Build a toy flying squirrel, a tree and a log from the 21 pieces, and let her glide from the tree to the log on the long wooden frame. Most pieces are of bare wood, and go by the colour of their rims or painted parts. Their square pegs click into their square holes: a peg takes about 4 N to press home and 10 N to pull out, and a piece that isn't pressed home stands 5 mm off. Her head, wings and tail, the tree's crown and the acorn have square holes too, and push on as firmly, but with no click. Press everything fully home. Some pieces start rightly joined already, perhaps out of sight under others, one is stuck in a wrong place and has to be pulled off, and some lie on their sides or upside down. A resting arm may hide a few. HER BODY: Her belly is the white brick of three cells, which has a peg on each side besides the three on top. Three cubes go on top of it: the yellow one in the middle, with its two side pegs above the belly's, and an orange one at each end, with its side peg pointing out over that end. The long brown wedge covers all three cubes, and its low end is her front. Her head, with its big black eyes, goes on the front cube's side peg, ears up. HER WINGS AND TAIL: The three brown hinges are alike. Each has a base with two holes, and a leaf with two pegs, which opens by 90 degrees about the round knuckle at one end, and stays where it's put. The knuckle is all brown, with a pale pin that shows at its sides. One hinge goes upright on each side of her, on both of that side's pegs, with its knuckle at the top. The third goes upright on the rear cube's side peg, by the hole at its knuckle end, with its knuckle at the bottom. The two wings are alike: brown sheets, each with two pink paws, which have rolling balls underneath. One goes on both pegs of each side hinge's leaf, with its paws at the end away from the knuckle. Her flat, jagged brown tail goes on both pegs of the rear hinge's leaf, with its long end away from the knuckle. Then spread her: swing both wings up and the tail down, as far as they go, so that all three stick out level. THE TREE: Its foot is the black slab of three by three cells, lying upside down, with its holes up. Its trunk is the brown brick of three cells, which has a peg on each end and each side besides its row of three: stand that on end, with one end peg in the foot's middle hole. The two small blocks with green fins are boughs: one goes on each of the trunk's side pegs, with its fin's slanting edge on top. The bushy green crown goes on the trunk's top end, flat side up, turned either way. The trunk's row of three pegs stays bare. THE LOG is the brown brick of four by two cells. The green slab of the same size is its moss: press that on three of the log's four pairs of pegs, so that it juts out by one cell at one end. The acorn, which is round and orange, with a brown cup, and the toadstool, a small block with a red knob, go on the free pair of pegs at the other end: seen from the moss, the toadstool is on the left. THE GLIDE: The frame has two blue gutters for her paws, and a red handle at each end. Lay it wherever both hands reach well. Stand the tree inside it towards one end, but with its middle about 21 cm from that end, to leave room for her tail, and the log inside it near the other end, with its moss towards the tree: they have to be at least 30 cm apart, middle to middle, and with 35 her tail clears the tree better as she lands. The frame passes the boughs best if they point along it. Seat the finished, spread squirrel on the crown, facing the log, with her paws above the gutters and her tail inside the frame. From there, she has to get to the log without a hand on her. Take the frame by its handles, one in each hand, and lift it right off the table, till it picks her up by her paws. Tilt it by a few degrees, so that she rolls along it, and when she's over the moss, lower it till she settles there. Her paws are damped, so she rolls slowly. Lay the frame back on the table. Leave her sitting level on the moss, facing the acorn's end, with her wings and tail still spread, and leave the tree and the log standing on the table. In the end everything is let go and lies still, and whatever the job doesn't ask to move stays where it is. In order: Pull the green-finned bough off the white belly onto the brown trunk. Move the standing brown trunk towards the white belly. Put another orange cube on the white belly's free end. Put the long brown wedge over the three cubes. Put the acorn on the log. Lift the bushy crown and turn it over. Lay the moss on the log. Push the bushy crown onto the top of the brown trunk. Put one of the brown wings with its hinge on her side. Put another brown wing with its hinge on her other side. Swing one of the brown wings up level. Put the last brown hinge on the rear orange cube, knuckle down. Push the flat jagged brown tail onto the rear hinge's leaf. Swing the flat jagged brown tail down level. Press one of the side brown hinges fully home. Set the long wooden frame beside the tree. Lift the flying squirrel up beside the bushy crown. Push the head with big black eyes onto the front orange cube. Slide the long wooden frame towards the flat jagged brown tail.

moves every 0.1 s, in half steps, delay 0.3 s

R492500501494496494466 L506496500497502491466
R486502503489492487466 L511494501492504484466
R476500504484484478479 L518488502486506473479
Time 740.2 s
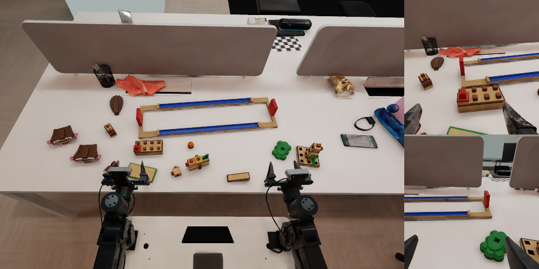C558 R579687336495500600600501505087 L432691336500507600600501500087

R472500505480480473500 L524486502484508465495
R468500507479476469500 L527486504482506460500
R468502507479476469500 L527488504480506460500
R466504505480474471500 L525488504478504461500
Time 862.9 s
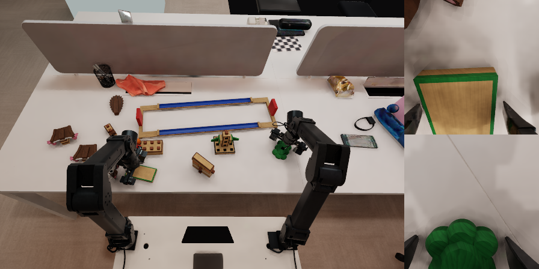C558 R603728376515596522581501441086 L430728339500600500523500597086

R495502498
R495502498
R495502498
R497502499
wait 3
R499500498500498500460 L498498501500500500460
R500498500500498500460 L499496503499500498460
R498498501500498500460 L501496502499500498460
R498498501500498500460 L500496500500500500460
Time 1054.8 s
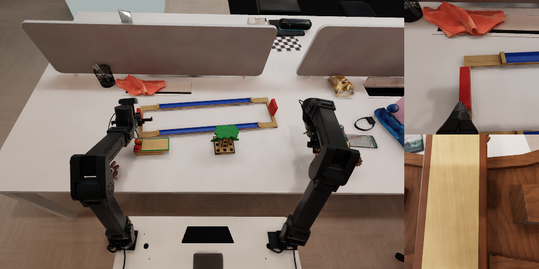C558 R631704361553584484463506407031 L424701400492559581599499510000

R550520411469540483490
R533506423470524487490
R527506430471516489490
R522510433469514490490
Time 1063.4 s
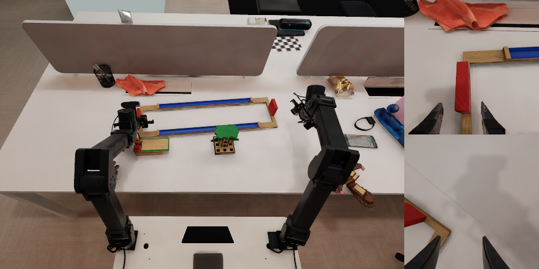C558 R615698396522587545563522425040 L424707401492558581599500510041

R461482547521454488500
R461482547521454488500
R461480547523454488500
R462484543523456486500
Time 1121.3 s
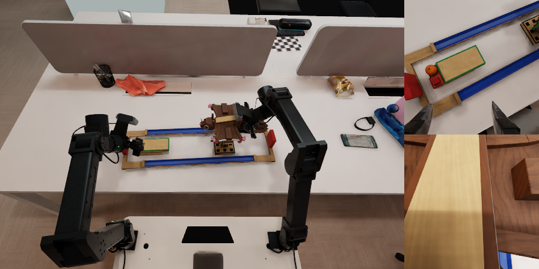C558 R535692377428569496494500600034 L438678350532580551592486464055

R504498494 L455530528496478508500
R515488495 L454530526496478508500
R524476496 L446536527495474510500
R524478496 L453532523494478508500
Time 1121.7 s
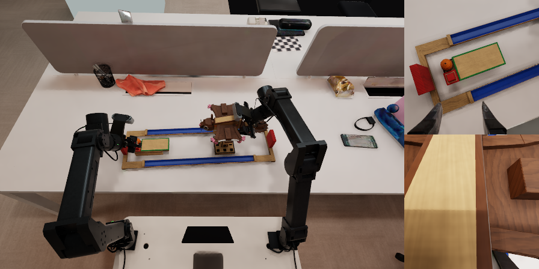C558 R534692378428569497494499600053 L430685355520584550597490478043

R532476493 L452532521496478508500
R540470493494498500500 L446538523497476510500
R535470490494498500500 L451536519497478510500
R542470486504502499500 L462540517498484507500
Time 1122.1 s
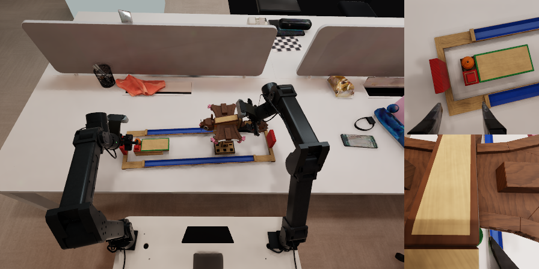C558 R538687379428570498495497600053 L422691359509587549599494492043

R549464483516504499500 L468550517499486504500
R563460481513516494500 L477550514499490503500
R573466479502526489500 L487540513501494502500
R549488483494520489500 L493518511
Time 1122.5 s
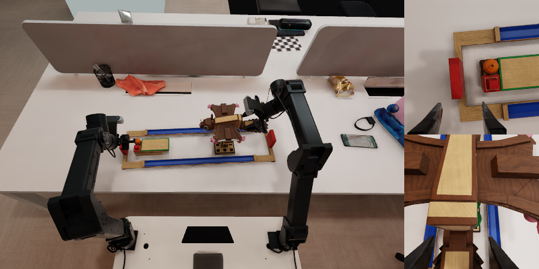C558 R546681378428570501496494600053 L414701361500588547600498503043

R541498478484524491500 L494506508
R548500469477530489500 L496500506
R552498472477530489500 L497500503
R542500475480526492500 L497500503
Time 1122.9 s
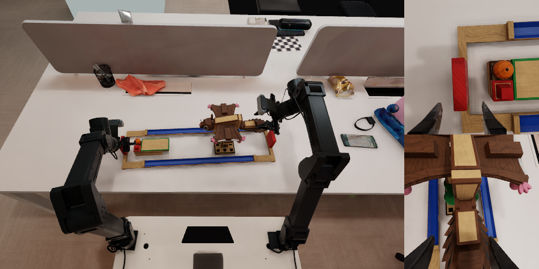C558 R556677376433573511507491599053 L413706362499589546600499505043

R530504475481522494500 L497500503
R530502477481520494500
R532504476481520494500
R532506476481520494500
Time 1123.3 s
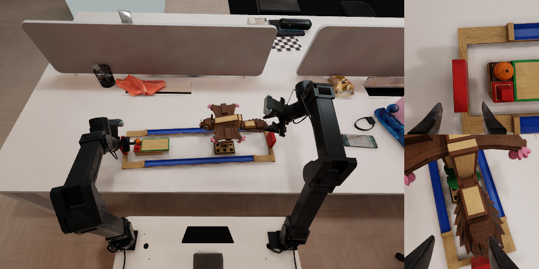C558 R564677372440579514525501597053 L413706363498588547600499505043

R530506477481522494500
R530504477481522494500
R530506477481522494500
R530508477479522494500
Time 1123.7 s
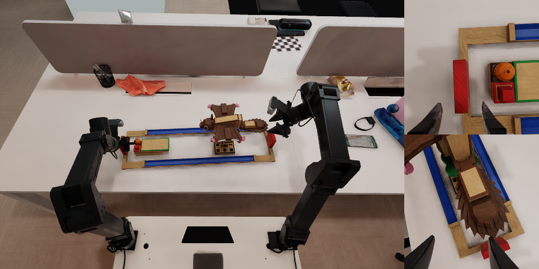C558 R570677369444582514536509593053 L413706363498588547600499505043

R530510477479522494500
R528510478479522494500
R538516474480528490500
R549520471481536488500
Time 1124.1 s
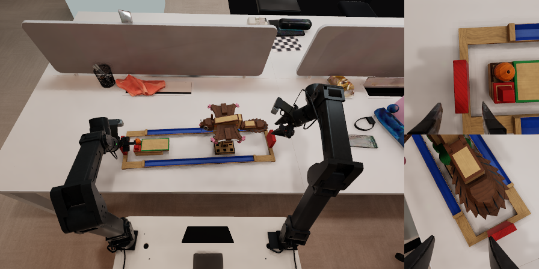C558 R575678367449585513548516586053 L413706363498588547600499506043

R554524473485540486500
R553526476489542487500
R552532478493544486500
R550534481495544485500
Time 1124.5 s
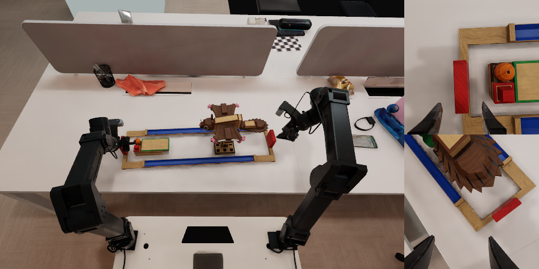C558 R583682363457589513565520573053 L413706363498588547600499506043

R550536487499544485500
R551538489502544487500
R550542491504544488500
R549544494506544487500
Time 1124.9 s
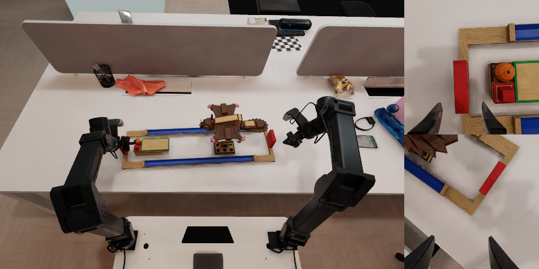C558 R591689359470593520583516553053 L413706363498588547600499506043

R546546497509542489500
R545546502513542487500
R542548507518542490500
R542548511520540489500
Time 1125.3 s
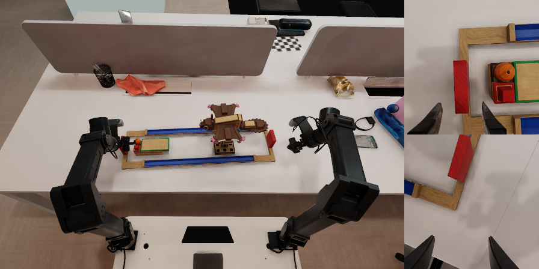C558 R599697357483594530595508530053 L413706363498588547600499506043

R537546517525538492500
R532544519529536492500
R525538523533532493500
R522532526538528493500
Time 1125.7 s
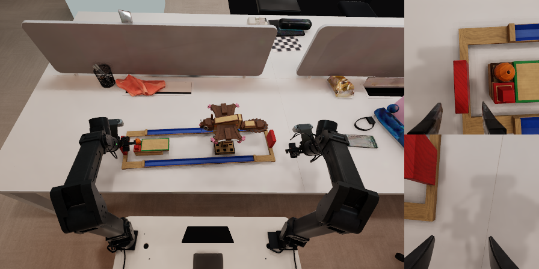C558 R605708357497590543600500507053 L413706363498588547600499506043

R512522528540524495500
R503516528543520496500
R495504527546514497500
R489496523548510498500
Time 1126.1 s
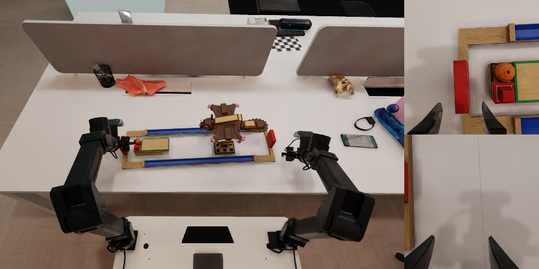C558 R608716360506581558600498492053 L413706363498588547600499506043

R479482520548504498500
R474474515548500498500
R466466512546496499500
R460460507546492499500
